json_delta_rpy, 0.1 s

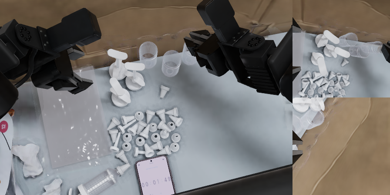R 434 -119 147, 58 33 -74, 49 -87 0, 9. L 409 119 193, 4 -42 -91, -100 -9 0, 53. Camera 160 45 921, 22 -5 -97, -22 -98 0

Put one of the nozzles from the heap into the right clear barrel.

{"right": {"position": {"x": 0.9, "y": -0.7, "z": -2.9}, "grip": 0.03}, "left": {"grip": 0.51}}
